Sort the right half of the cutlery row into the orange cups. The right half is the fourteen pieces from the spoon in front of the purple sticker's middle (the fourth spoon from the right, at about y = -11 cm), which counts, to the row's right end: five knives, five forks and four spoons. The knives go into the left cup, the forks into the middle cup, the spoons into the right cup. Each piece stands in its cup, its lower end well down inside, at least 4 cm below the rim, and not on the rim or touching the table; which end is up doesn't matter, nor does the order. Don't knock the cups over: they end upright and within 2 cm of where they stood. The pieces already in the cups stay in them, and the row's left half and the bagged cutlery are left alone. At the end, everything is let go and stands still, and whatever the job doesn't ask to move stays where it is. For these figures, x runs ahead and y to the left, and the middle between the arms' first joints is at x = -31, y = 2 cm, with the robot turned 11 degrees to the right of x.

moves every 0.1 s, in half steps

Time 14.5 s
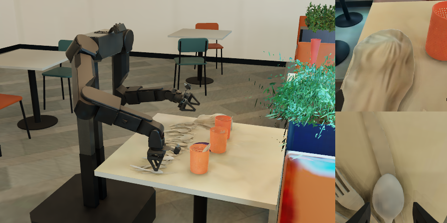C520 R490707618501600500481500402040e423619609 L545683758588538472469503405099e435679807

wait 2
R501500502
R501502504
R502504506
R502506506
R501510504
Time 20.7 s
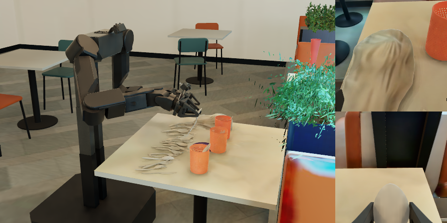C520 R538645625590525465464500407033e426629614 L545683758588538472469503405099e435679807

R550526484492508479500
R536552486495506491500
R522568483498506499500e513544532
R506572486e499542527
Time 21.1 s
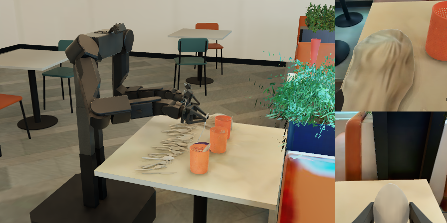C520 R544652625592516463463501407033e430637620 L545683758588538472469503405099e435679807

R494576487501506504500
R492570488
R495562489
R493560491
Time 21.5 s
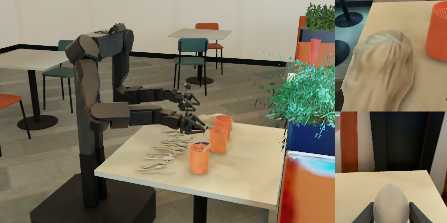C520 R543664625591516462462500408033e429642623 L545683758588538472469503405099e435679807

R493560491
R493552491
R495544491
R496532493
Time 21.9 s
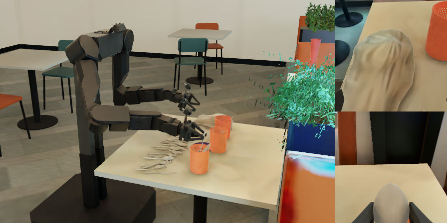C520 R543672625591516462461500408033e429645625 L545683758588538472469503405099e435679807

R496528493
R498520494
R500512492
R500506494
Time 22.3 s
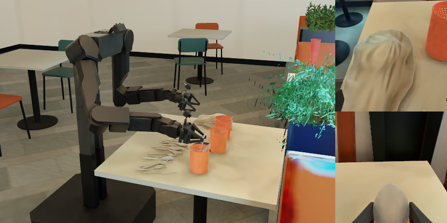C520 R542674625591516462461500408033e429646626 L545683758588538472469503405099e435679807

R500506494
R500506494
R500506494
R500504494
hold
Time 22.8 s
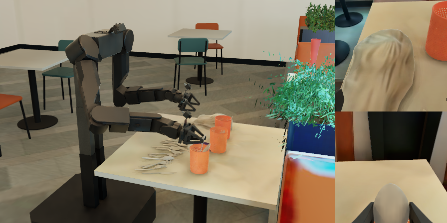C520 R542675624591517461461500408033e429646626 L545683758588538472469503405099e435679807

hold
hold
hold
R502494499500500500514
R500490500500500500510
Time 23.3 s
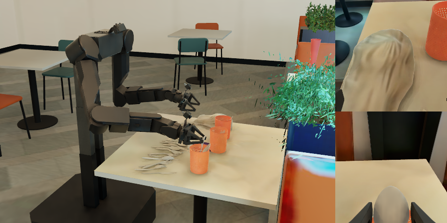C520 R542675624590517461460500408039e428646626 L545683758588538472469503405099e435679807

R481480507501498502507
R463470515501498504500
R449458518502490516506
R442466516503484532506
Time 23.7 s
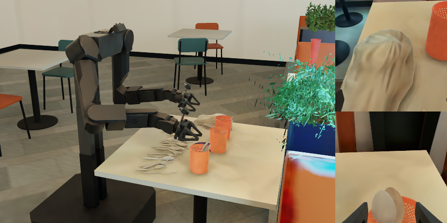C520 R535673627588530464462499407046e424643622 L545683758588538472469503405099e435679807

R439458513501482535511
R444448514503482532509
R443464505503480532500
R440490494503480532500
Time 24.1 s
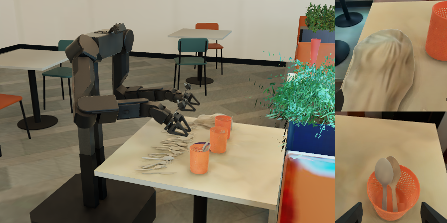C520 R524670629580555477475496403056e418631613 L545683758588538472469503405099e435679807

R441518475502484537495e460454470
R450526468503486539495e469460478
R458530462504488536491
R461530449501490535491
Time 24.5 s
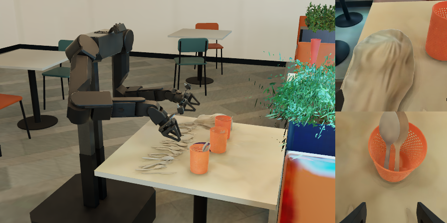C520 R515676628564576491491497400045e413624609 L545683758588538472469503405099e435679807

R459536441500492537491
R458540447500492537491
R463536450500492535491
R463534450499494534495
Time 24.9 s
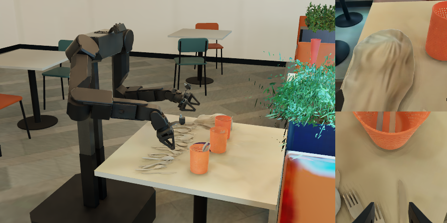C520 R507685623542591499502499400032e414619607 L545683758588538472469503405099e435679807

R465536450500496529500
R465538456501496527500
R465550458498500515500
R469558463
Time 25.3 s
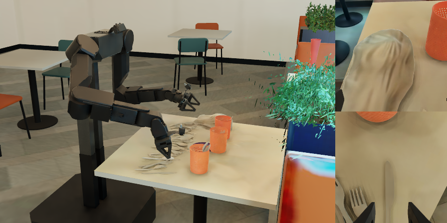C520 R503692617531595502505500400031e416619607 L545683758588538472469503405099e435679807

R470562481
R471570492498500507500
R487556506e504534513
R497546513e508534514
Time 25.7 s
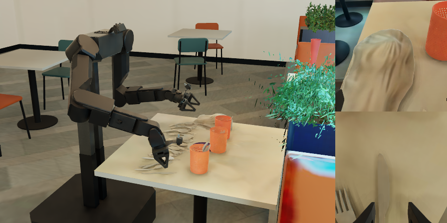C520 R500703616529596501505500400031e416623609 L545683758588538472469503405099e435679807

R500534516
R498526507
R496522501
R492522502
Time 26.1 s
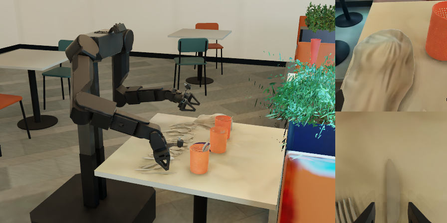C520 R501706618530595502505501400031e417626610 L545683758588538472469503405099e435679807

R492516502
R492510500
R493508498
R493508498
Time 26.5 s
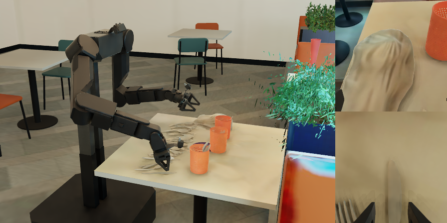C520 R501707618530595502505501400031e417626610 L545683758588538472469503405099e435679807

R493508498
R492508500
R494506502
hold
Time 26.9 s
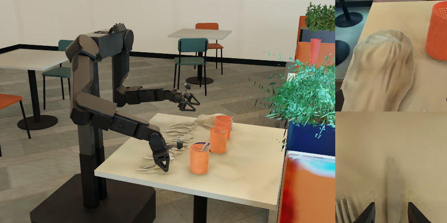C520 R500708618529596501505500400031e417627610 L545683758588538472469503405099e435679807

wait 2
R499500498
R499502496500502500500
R499504496
R497506497
R499510498
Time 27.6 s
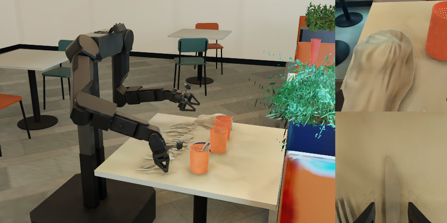C520 R500709618529596501504500400031e417627611 L545683758588538472469503405099e435679807

R499514498
R500514500
R498512501
R498508501
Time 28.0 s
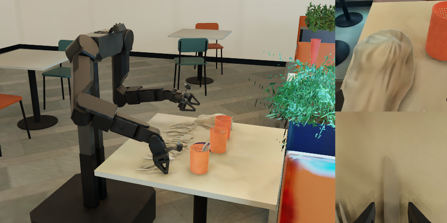C520 R500711618529596501504500400031e418628611 L545683758588538472469503405099e435679807

R499508498
R500508500
R500506500
hold
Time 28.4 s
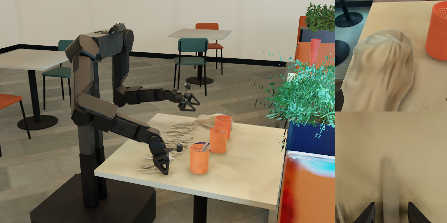C520 R500712617529596501504500400031e418628611 L545683758588538472469503405099e435679807

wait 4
R500508500
R500512500
R498512501499502502495
R499512502499502502495
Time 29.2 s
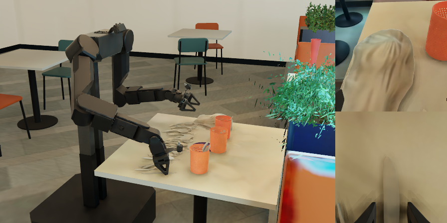C520 R500712618529596501505500400028e418628611 L545683758588538472469503405099e435679807

R499512502500502500491
R498512499498502501491
R497512497498504501491
R496512495498504501491
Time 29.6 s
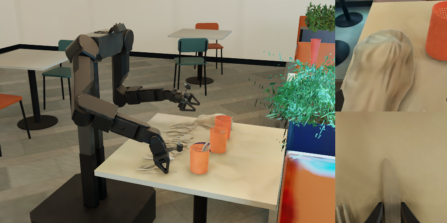C520 R500712619529596502505500400016e418628611 L545683758588538472469503405099e435679807

R495510491498504501492
R493510491498504501494
R492508492499502502495
R492510492499502502495
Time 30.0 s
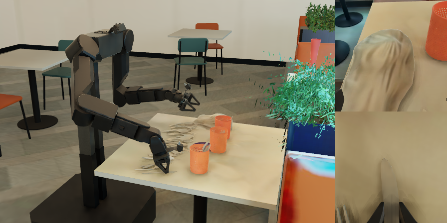C520 R501712619529596502505500400014e418628611 L545683758588538472469503405099e435679807

R493500491498504501505
R493490490
R493456490500502492500
R498422492500500484500
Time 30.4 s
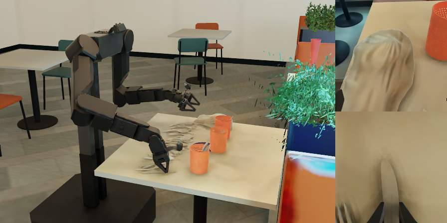C520 R500711619530595501504500400014e418628611 L545683758588538472469503405099e435679807

R501428502500500484500
R512452521501500489500
R514476542503498495500
R514482542505496495500
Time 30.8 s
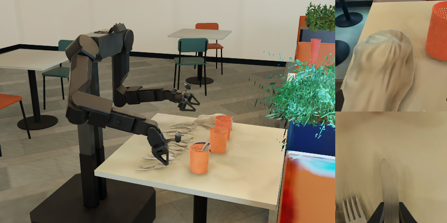C520 R501702620537593499502498400014e413625609 L545683758588538472469503405099e435679807

R512486534505496495500
R511486524
R510486522
R513484523
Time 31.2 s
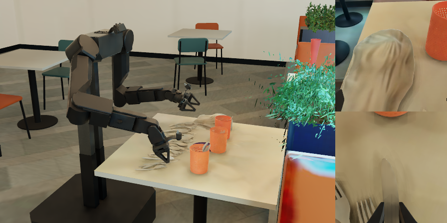C520 R502701624537593500503499400014e414626610 L545683758588538472469503405099e435679807

R513484523501498496500
R512482520500498494500e497510503
R509484516
R506490513
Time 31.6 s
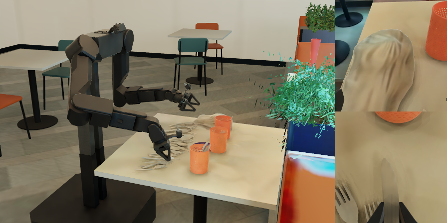C520 R503700626539592500503499400014e414627610 L545683758588538472469503405099e435679807

R504490507
R506488507
R505488505
R506488507
R503492503
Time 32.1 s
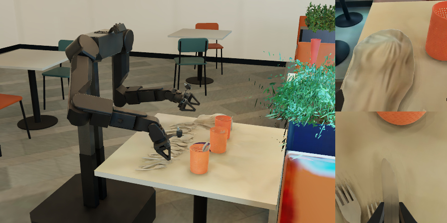C520 R504699626539592500503499400014e414627610 L545683758588538472469503405099e435679807

R502494501
R502496499
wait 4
R517488518500502494500
R534476538500502485500
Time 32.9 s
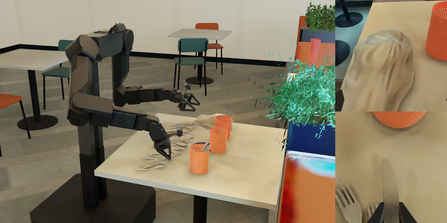C520 R504698626540592499501499400014e414627610 L545683758588538472469503405099e435679807

R561460576501496475500
R576450599504494470500
R583444610505494467500
R582440608503496466500
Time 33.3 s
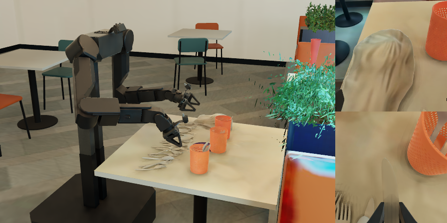C520 R519689644559581500501499400014e421634615 L545683758588538472469503405099e435679807

R582438608503496466500
R586436609503496466500e558550552
R587434604502496464500e562548559
R583440605507498465500
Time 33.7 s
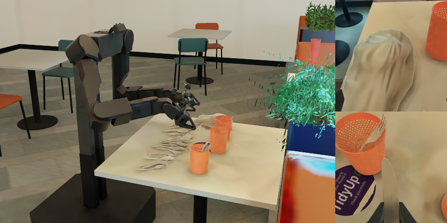C520 R536675664578562502502500400014e433643626 L545683758588538472469503405099e435679807

R577446599502498468500
R581446598502498468500
R585446597502498468500
R584452591500500471500
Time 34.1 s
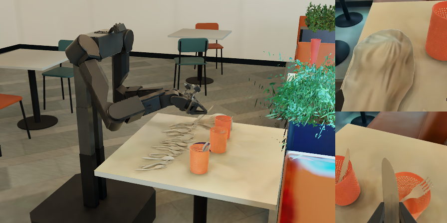C520 R552662684591541504504501400014e447648639 L545683758588538472469503405099e435679807

R584454591500502471500e571518590
R584454593500502471500e571512597
R581466589503502474500
R578470578499502475500
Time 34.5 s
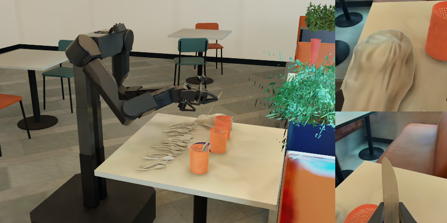C520 R567652703598519504504502400014e459650657 L545683758588538472469503405099e435679807

R569490562497502480500
R562504557498502484500
R550528544497504488500
R542542538498504492500
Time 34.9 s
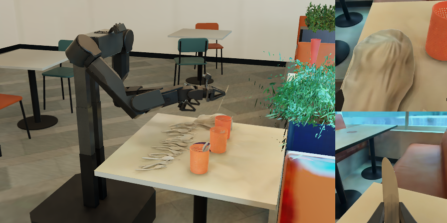C520 R578650716600504504504502400014e467648671 L545683758588538472469503405099e435679807

R524562518
R511572503497504505500
R500574492497502505500
R492580494500502506500
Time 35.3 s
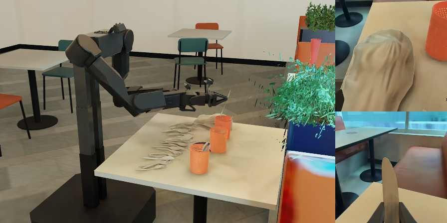C520 R580659717600501504504500400014e469649676 L545683758588538472469503405099e435679807

R489578497500502506500
R492570500
R494556502
R494550502
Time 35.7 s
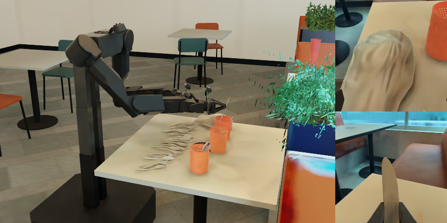C520 R579668717600502504504499400014e467651678 L545683758588538472469503405099e435679807

R492542502
R494538502e503496503
R494528502e504494501
R499516502
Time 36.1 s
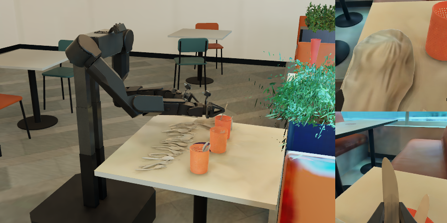C520 R578674718600504504504502400014e467651679 L545683758588538472469503405099e435679807

R501506496
R502506493
R502504493
R502506493
R503502495
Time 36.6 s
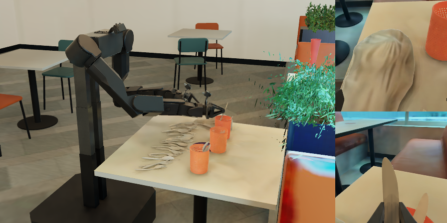C520 R578674718600504503503501400014e467651679 L545683758588538472469503405099e435679807

R501502496
hold
hold
hold
R500496500500500500514
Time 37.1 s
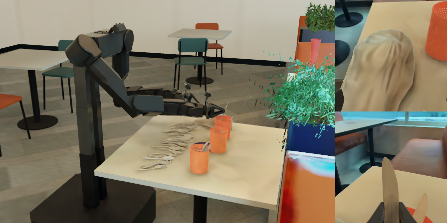C520 R578675718600504503503501400015e467651679 L545683758588538472469503405099e435679807

R500490500500500500510
R479476498501500502509
R455466494499498504500
R423450492496492516500
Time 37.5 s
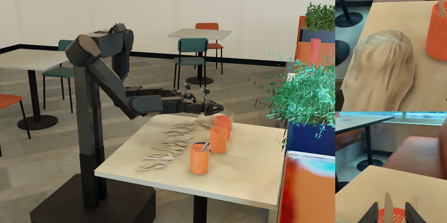C520 R574671715599512501502499400025e465652673 L545683758588538472469503405099e435679807

R400456493495490533500
R396452477497486532500
R400456463496484530500
R413482433495488533500
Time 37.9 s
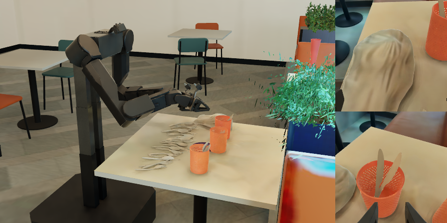C520 R554669707591541506509496400025e456650653 L545683758588538472469503405099e435679807

R426494415493490533500
R432508411491490536505
R433510411491490536505
R433512409491490536500
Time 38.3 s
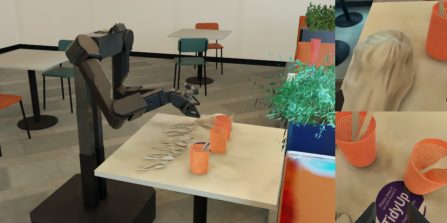C520 R540673690574567509517494402030e448642635 L545683758588538472469503405099e435679807

R434512406491492536500
R434514404490494538500e449462437
R434516404490492538500e451464445
R436516406494494537500
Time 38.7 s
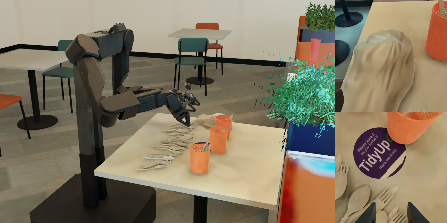C520 R527678675553584509526495404030e440635624 L545683758588538472469503405099e435679807

R435518396490496538500
R439516394488496539500
R439524393489498541500
R435528394489498543500
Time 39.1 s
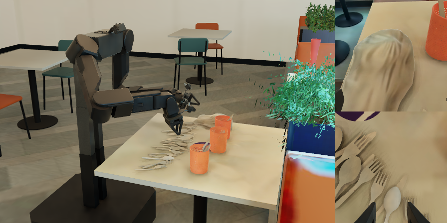C520 R514682657526596507534497406030e434626615 L545683758588538472469503405099e435679807

R432530392489496543500
R434528390490498530500
R433530388491502521500e460456470
R429536395495504512500e450460470
